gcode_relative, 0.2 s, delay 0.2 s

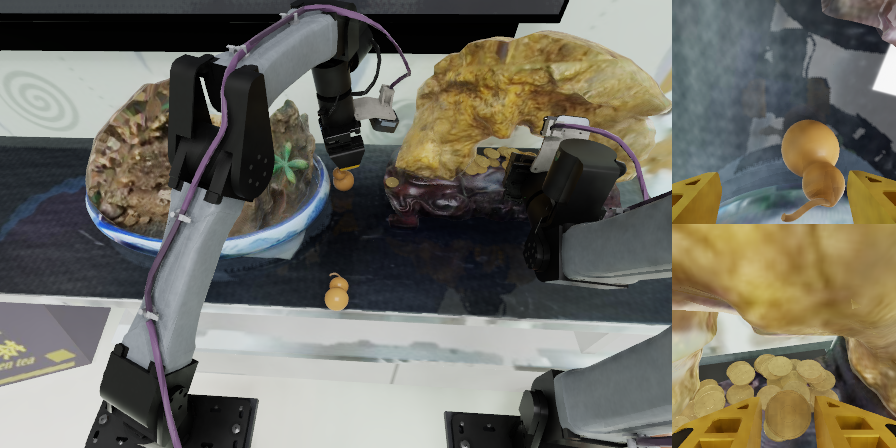R 392 -276 125, 96 -16 -24, -16 -99 -1, 22. L 455 28 75, 4 -13 -99, -97 -25 -1, 58. Camera -84 -4 546, 62 6 -78, 7 -100 -3

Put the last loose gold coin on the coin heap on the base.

T1 G91 G1 X2.6 Y0.8 Z-14.6 A0.1 B2.0 C0.1 S16.2
T2 G91 G1 X-1.0 Y0.5 Z2.3 A0.0 B0.1 C0.4 S57.7
